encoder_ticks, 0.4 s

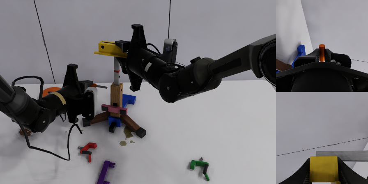R joints 34 108 -61 8 -38 89, 464 -12 243, 86 50 -12, -17 6 -98, 27. L joints -21 123 -56 13 -49 82, 483 84 117, 83 -48 -27, 26 -9 96, 11. Camera -181 -3 618, 78 -6 -62, -8 -100 0
2437,3277,1359,2137,1611,3061,27,1809,3443,1416,2200,1491,2976,11

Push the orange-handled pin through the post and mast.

2439,3300,1376,2136,1586,3066,0,1809,3443,1416,2200,1491,2976,0
